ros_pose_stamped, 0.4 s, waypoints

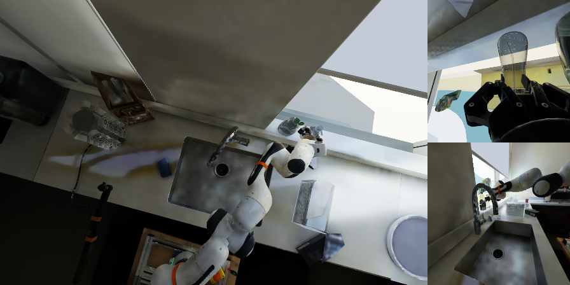R 865 -457 202, 71 -35 -61, 44 90 0, 45. Camera 449 -28 1356, 19 5 -98, 27 -96 0
pose: {position: {x: 0.8647, y: -0.4565, z: 0.2021}, orientation: {x: 0.203, y: 0.875, z: -0.099, w: 0.428}}
gripper: {position: 0.0453}

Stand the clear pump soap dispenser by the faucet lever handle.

pose: {position: {x: 0.8566, y: -0.4572, z: 0.2297}, orientation: {x: 0.202, y: 0.875, z: -0.099, w: 0.428}}
gripper: {position: 0.0047}
